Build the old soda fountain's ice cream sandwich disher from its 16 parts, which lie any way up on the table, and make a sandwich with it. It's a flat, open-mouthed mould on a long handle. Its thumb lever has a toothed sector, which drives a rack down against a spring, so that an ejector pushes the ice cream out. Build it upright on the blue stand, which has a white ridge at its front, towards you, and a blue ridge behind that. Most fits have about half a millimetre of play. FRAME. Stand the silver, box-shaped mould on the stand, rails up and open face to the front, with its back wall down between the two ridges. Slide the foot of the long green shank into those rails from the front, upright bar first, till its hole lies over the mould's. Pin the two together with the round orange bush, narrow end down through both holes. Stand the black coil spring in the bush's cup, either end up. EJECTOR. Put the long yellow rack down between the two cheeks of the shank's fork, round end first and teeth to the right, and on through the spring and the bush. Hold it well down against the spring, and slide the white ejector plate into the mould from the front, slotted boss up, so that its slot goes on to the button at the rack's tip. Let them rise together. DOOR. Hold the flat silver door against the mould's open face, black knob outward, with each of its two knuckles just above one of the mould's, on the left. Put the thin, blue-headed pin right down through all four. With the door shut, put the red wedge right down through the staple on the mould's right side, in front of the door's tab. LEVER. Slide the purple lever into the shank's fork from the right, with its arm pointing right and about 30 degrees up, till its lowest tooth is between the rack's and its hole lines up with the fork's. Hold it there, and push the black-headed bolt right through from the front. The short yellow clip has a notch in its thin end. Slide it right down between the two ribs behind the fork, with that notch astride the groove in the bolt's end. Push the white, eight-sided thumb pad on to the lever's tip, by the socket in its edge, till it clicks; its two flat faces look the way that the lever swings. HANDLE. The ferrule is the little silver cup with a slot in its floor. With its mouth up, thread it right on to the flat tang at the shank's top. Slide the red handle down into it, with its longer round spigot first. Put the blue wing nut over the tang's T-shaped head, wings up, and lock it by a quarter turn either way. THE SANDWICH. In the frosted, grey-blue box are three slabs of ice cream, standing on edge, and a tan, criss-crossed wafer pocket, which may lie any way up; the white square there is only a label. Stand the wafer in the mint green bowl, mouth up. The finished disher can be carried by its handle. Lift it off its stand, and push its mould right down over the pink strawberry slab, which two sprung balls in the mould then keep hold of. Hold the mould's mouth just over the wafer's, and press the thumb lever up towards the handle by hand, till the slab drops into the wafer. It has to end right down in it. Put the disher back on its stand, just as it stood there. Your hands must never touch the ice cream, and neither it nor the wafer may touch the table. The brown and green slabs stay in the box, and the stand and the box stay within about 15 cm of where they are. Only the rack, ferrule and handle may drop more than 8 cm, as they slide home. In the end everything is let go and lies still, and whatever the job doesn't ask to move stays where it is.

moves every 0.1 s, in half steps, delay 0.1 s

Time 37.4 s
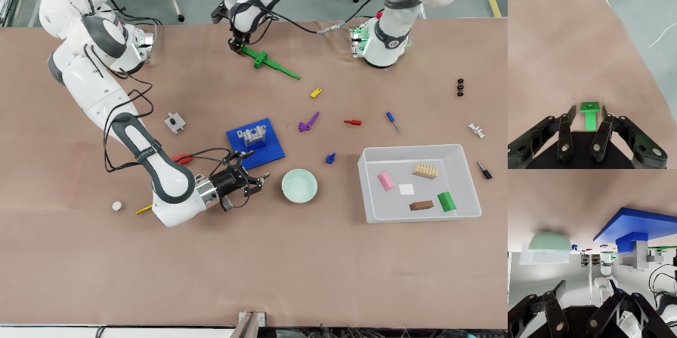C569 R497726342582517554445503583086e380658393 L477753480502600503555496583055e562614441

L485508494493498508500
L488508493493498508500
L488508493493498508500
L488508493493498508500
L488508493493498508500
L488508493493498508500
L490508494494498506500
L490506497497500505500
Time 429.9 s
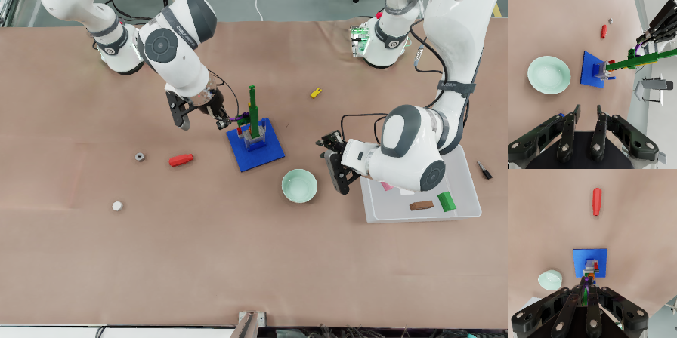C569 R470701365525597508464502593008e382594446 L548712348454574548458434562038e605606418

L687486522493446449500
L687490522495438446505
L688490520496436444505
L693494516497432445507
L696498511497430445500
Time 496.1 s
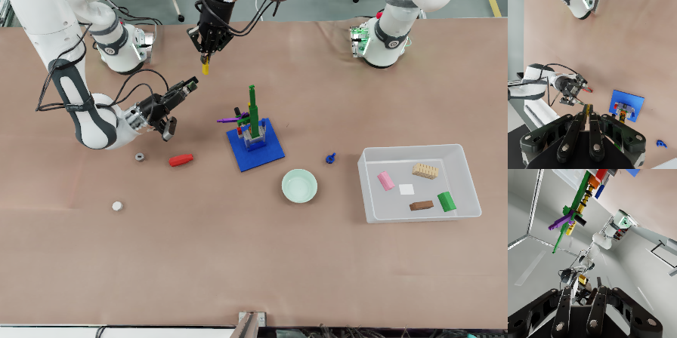C569 R448686391586464535492559580040e372606418 L457672396466589470578545544004e589591458

R505500491498526483500 L501500498503498506497
R505498491500522488500 L504502500509494517497
R503498490498520492500 L507508504515492523497
R503498490499516495500 L514512508519488527497
R503496490500516496500 L522510510521486531497
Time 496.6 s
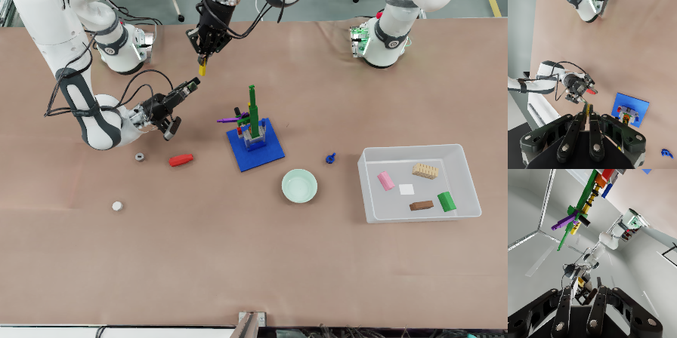C569 R448687391586459531500560580040e373609415 L455673394458586472571550549004e589591458

R503496490500514496500 L530506513520484533497
R503496490500514496500 L535502516520484533497
R502498492500514496500 L538500518518482532497
R503498490500514496500 L538498518518482532497
R503498490500514496500 L538498518517478531497
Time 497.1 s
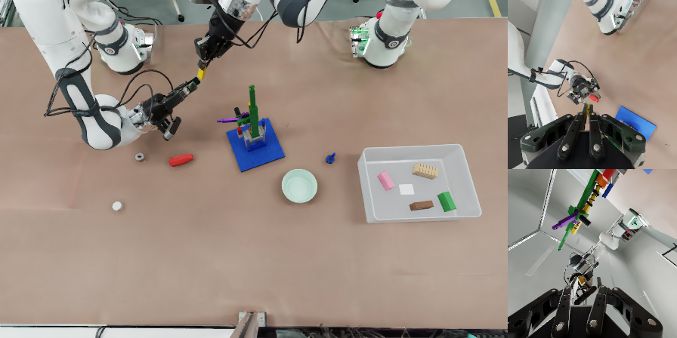C569 R448687391586459531500560580040e373609415 L455675393443578476552557564004e591590458

R503498490500514496500 L538498518515478530497
R503498490500514496500 L538498515513476529497
R503498490500514496500 L538498515512474528497
R503500495501512498500 L537500512508474526497
R501502498501508498500 L535500511509474524497
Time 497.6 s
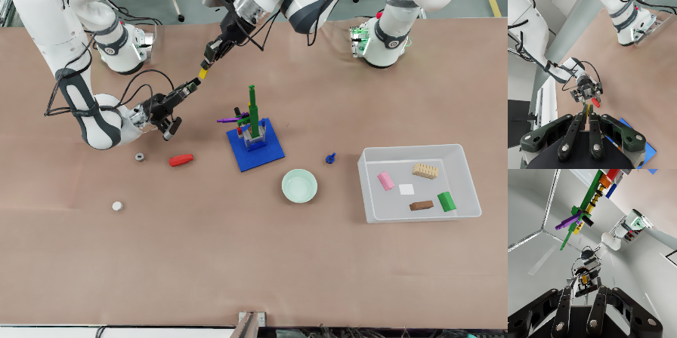C569 R448686390586457527505560580040e372609415 L457675393432568471528560575004e592590459

L534500513507474523497
L532500512508472521497
L534504509506476517497
L534510506506482513497
L530512508505488508497
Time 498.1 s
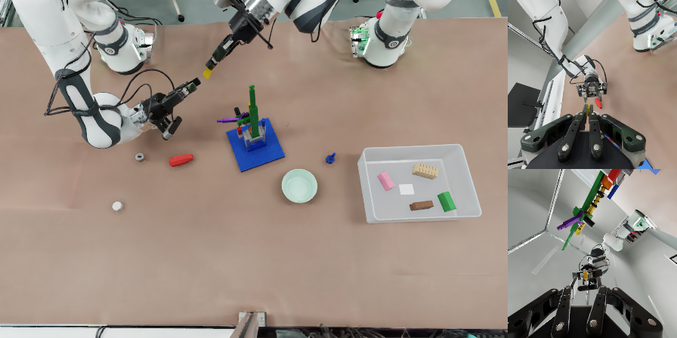C569 R448686390586457525506559580040e372609415 L460676394429560462509560579004e592590460

L529514506502494504497
L527512505
L526510504
L523508504
L522504506
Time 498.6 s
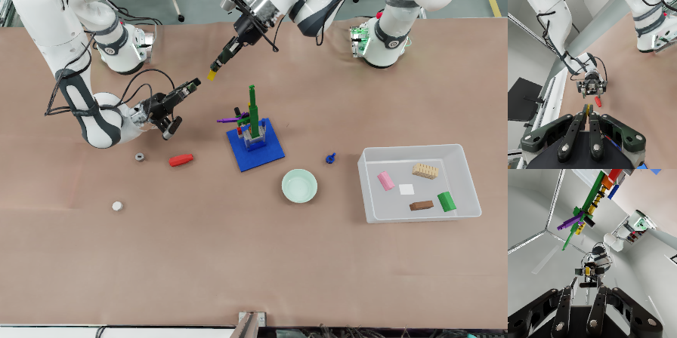C569 R448686390586457525506559580040e372609415 L463678394429559461505560580004e592590460

L518502508
L518500508
L516500509
L516500509
L516498509
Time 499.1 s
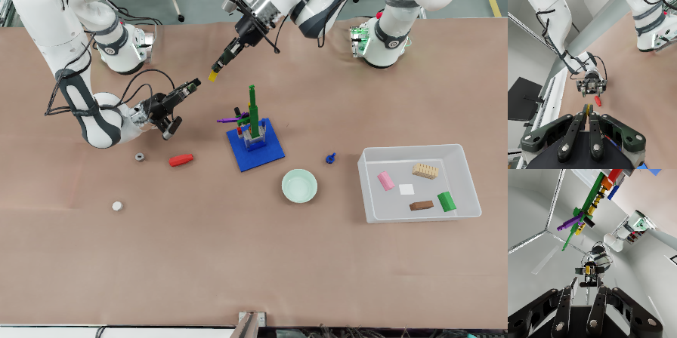C569 R448687390587457525506559580040e372609415 L463679394429559461505560580004e592590459

L517498507
L517498507
L517498507
L517498507
L516498509
L517498507
L515496506
L512494507
L510492506
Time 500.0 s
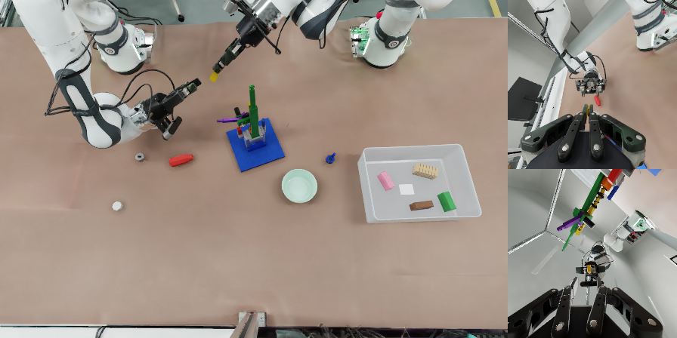C569 R448687390587457525506559580040e372609415 L464680394429559461505560580004e592590459

L510490506
L510490506
L510490506
L510492506
L510492506
L509494505
L509494505
L507496504
L507496504
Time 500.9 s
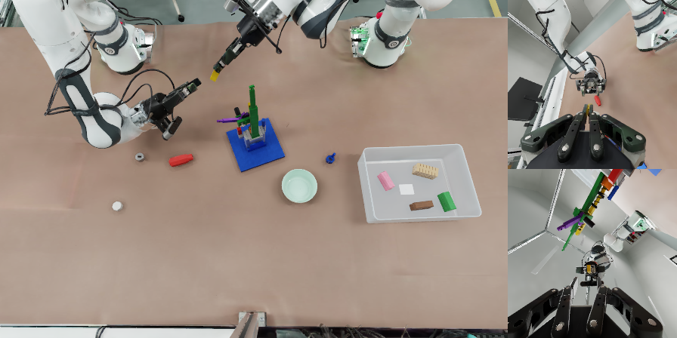C569 R448687390587457525506560580040e372609415 L464679394429559461505560580004e593590460

L507496504
L507496504
L507496504
L507496504
L505498503
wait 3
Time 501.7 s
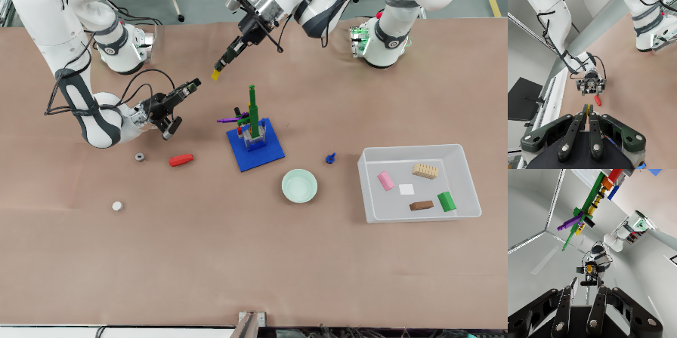C569 R448687390587457525506560580040e372609415 L465678395429558461505560580004e594589460

hold
R518496501499500502494
R535490504499500502494
R550486506499500502494
R555486509
R546488509
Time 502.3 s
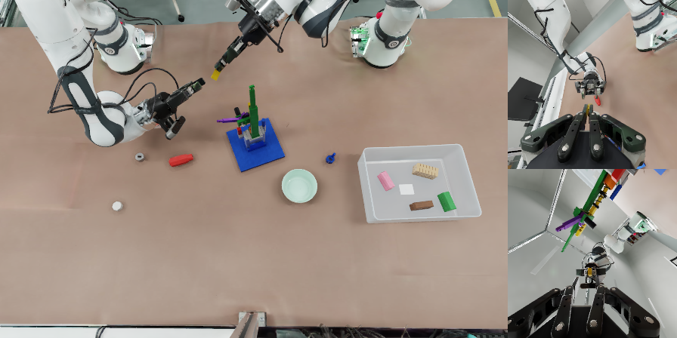C569 R454685390587458525507561579034e373608416 L465679395429559461506560580004e594589460

R535490507
R526490504
R516492500
R513492501
R515490502
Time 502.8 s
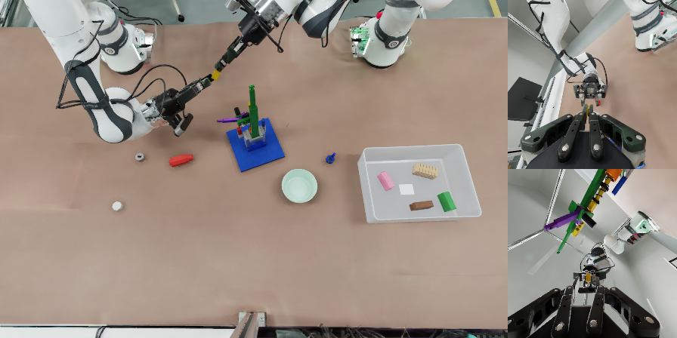C569 R459684392587458525507561579034e375607418 L465679395429559461506560580004e594589460

R515490502
R520490502
R521490503
R521490503
R515492502
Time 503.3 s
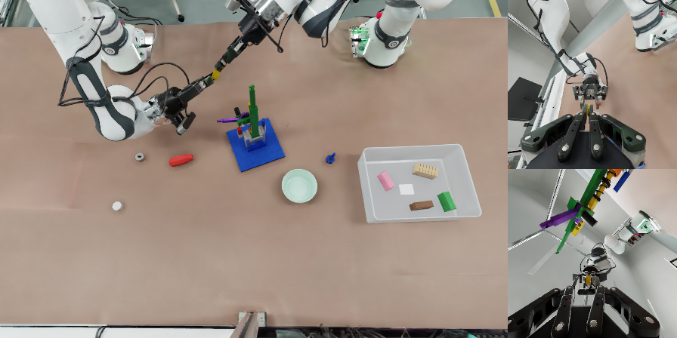C569 R462682392587458525507561579034e375606420 L465679395429559461506560580004e594589460

R509494501
R505496499
R504498498
hold
hold
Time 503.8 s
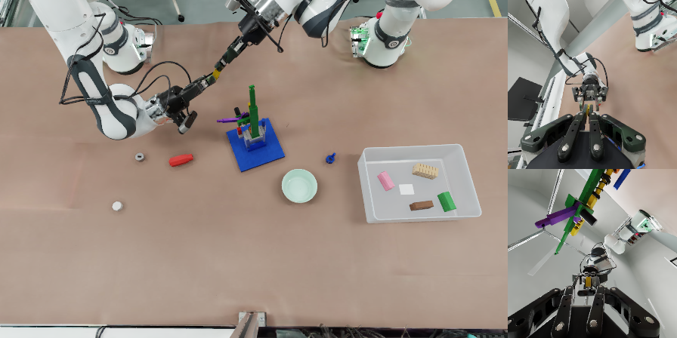C569 R463682392587458525506560580034e375605420 L465679395429559461506560580004e594589460

hold
R498500499499500502466
R498500499499500502466
R497500498500500500467
R497500498500500500483
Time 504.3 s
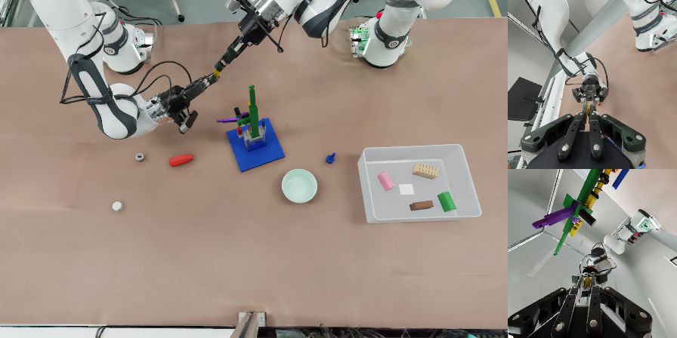C569 R463682392587458525506560580010e375605421 L465678395429559461506560580004e594589460

R496500500500500500490
R496500500500500500490
R496500500500500500490
hold
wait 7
L500500500500500500514
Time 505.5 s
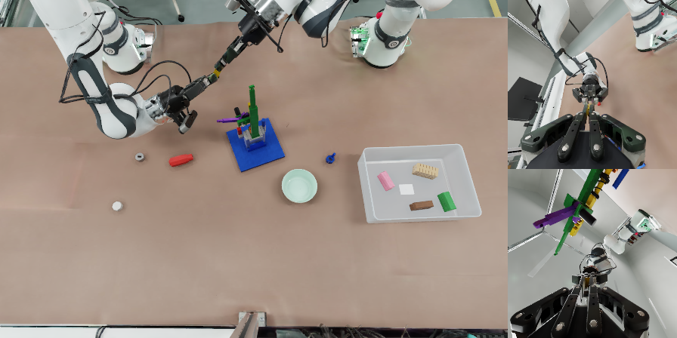C569 R463682392587458525506560580010e375605421 L465678395429559461506560580004e594589460

L500500500500500500512
L500500500500500500512
hold
R502498504
R504498505
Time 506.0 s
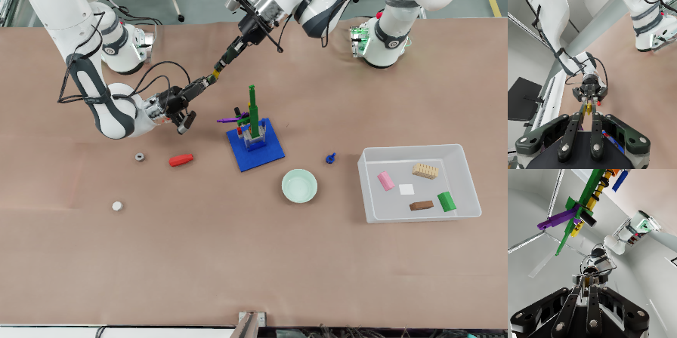C569 R463682392588459524506560580010e375605421 L465678395429559461506560580016e594589460

R504498505
R504498505
R503498502
R503498502
R503498502
R503498502
R502498501
L507494504
L514488508
L521482512
L529480515
L543476521
L559472526
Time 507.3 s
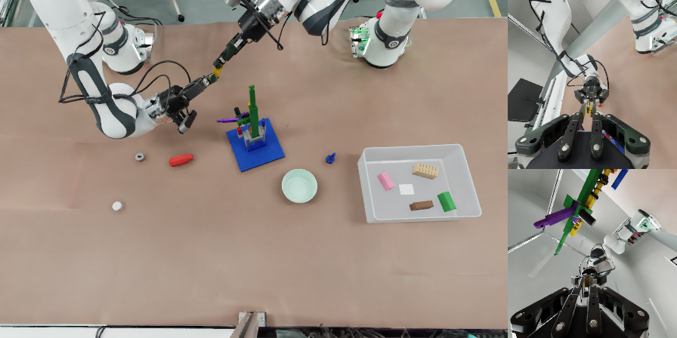C569 R463682392587458525506560580010e375605421 L465675396428558461505560580016e597588462

L568468531
L572464535
L560476528
L549490515
L539502504
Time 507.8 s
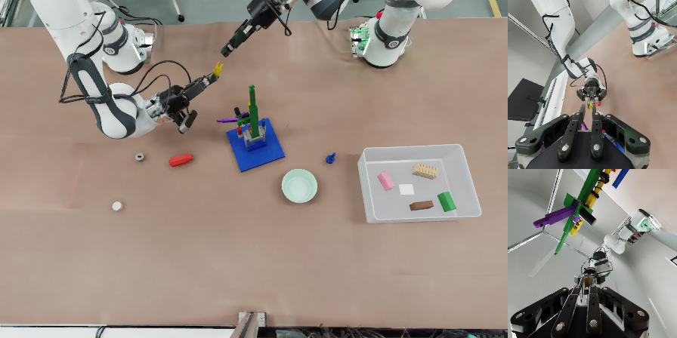C569 R463681392587458525506560580010e375605421 L472668401428558462505559581016e605586466

L529510498
L524514498
L522512499
L520510498
L520510498
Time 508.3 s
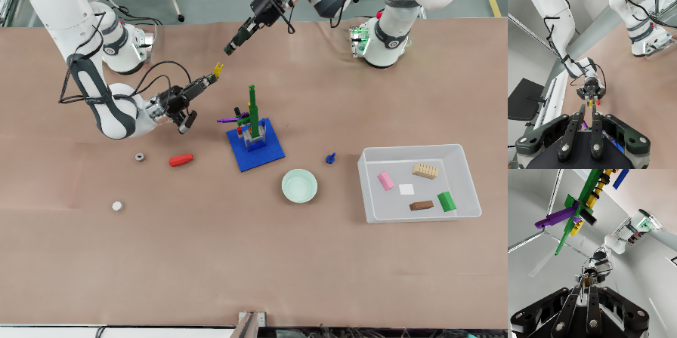C569 R463682392587458525506560580010e375605421 L473668401428558462505559580016e607586468

L520510498
L520510498
L520510498
L517508498
L514504499
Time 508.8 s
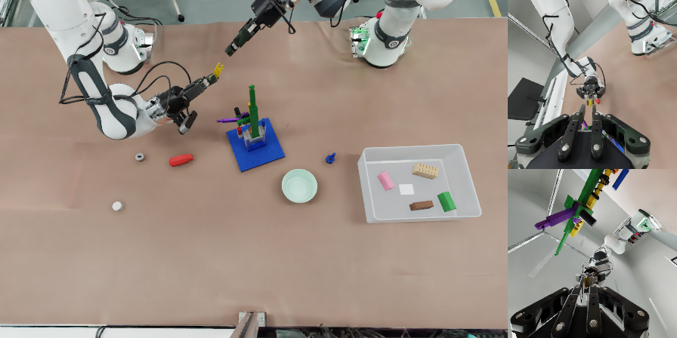C569 R463682392587458525506560580010e375605420 L474670400429559462506559580016e607586468

L510498499
L507496500
L503496499
hold
hold
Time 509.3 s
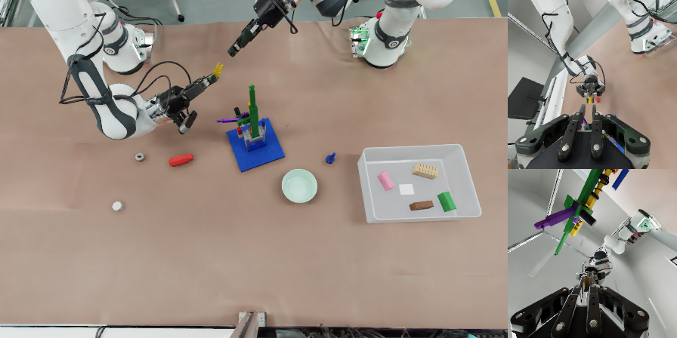C569 R463682392587458525506560580010e375605420 L476670400429559461506560580016e607586469

hold
L506506494505496499500
L512516488511494497500
L524534475524486495500
L533546464532482493500
R501498498489496503490 L541558454542474495500
R500496496481492505490 L545564452549470496500
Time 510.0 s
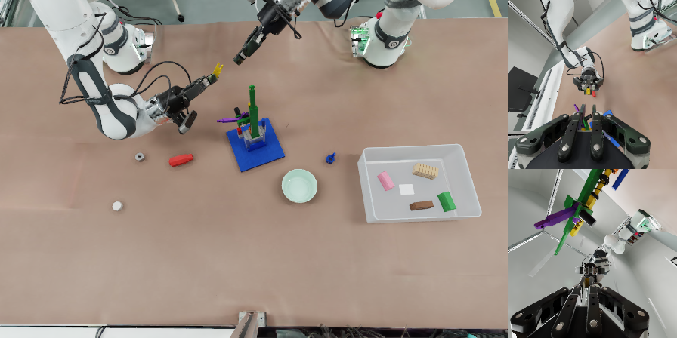C569 R463682392587458526505561579010e375605420 L482677396435567465502548588016e607586469

R502492485459484511490 L544562456550468497500
R504492474439478517490 L540560459550466497500
R508486463419474520490 L534552462549468499505
R515480455407470520490 L531548463545468499505
R523478458407468517490 L526544464544470500507
